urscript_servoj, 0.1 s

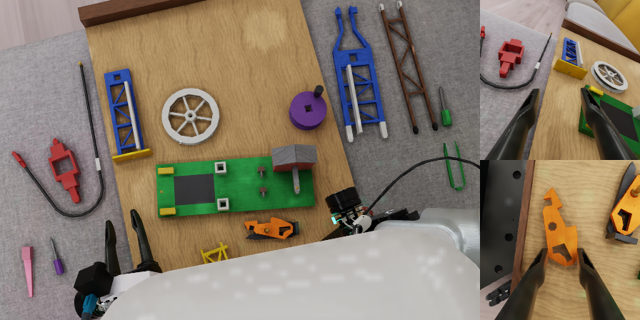R joints -50 -53 96 -10 26 24 19, 148 -101 29, -8 49 -87, 99 17 0, 26. L joints 12 5 -8 4 -29 4 -14, 250 167 60, 97 4 -25, 14 -91 39, 38. Camera 163 17 781, 19 -4 -98, -20 -98 0
servoj([-0.8640, -0.9176, 1.6795, -0.1713, 0.4528, 0.4137, 0.3280]) # right
rq_move(80) # right
servoj([0.2036, 0.0894, -0.1323, 0.0723, -0.5075, 0.0703, -0.2390]) # left
rq_move(0) # left

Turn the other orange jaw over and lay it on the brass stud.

servoj([-0.8927, -0.9899, 1.6576, -0.2630, 0.3953, 0.3990, 0.2762]) # right
rq_move(255) # right
servoj([0.2437, 0.1311, -0.1552, -0.1164, -0.5656, 0.0699, -0.0162]) # left
